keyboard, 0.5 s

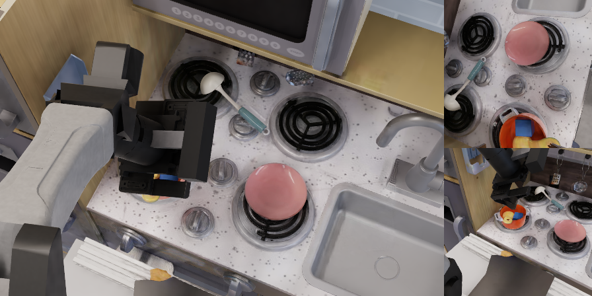R -86 775 391, 49 85 21, -13 31 -94, 74. Camera 918, 0 89 46, 100 0 0

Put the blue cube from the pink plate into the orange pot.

esc
